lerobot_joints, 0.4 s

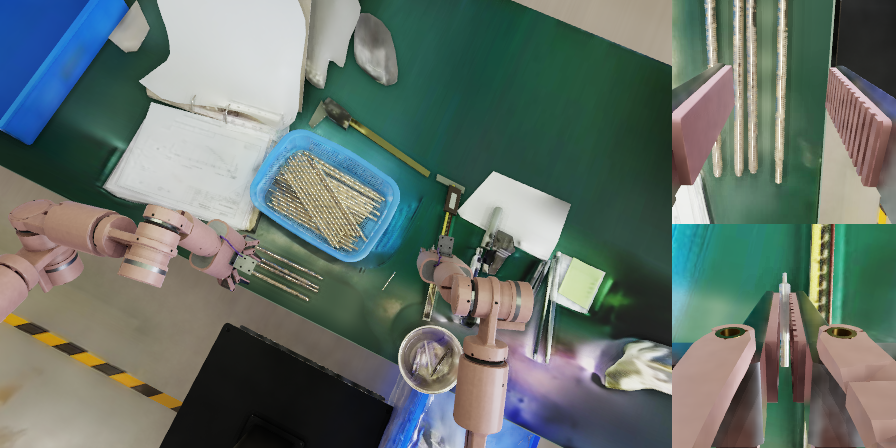R joints -35 96 90 -53 3 86 7, 584 -143 53, 33 7 -94, 22 -98 0, 4. L joints -135 -77 141 -105 -52 99 9, 389 181 84, 0 -20 -98, -100 -1 0, 44. Camera 354 -33 1045, 20 10 -98, 44 -90 0
{"right_j1.pos": -34.6, "right_j2.pos": 96.0, "right_j3.pos": 89.8, "right_j4.pos": -52.5, "right_j5.pos": 3.2, "right_j6.pos": 85.7, "right_j7.pos": 7.3, "right_grip.pos": 5, "left_j1.pos": -135.3, "left_j2.pos": -77.4, "left_j3.pos": 141.3, "left_j4.pos": -105.3, "left_j5.pos": -52.1, "left_j6.pos": 99.3, "left_j7.pos": 8.9, "left_grip.pos": 54}

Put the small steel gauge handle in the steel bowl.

{"right_j1.pos": -34.5, "right_j2.pos": 95.7, "right_j3.pos": 89.7, "right_j4.pos": -53.0, "right_j5.pos": 3.4, "right_j6.pos": 86.3, "right_j7.pos": 7.5, "right_grip.pos": 0, "left_j1.pos": -135.3, "left_j2.pos": -77.4, "left_j3.pos": 141.3, "left_j4.pos": -105.3, "left_j5.pos": -52.1, "left_j6.pos": 99.3, "left_j7.pos": 8.9, "left_grip.pos": 55}
